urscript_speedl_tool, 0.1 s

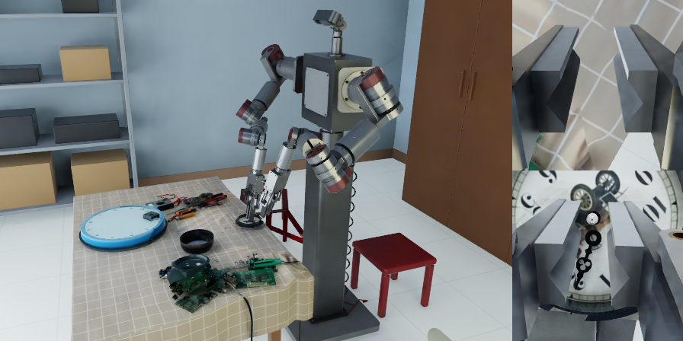R -27 878 1821, -15 99 -7, -44 -1 90, 14. L 38 769 1634, -26 94 20, 65 1 76, 17. Camera 916, 0 34 94, 100 0 0

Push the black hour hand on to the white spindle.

speedl(in_tool([0.000, -0.008, 0.000, 0.00, 0.00, 0.00]), a=5) # right
rq_move(213) # right
speedl(in_tool([0.000, 0.000, 0.000, 0.00, 0.00, 0.00]), a=5) # left
rq_move(198) # left
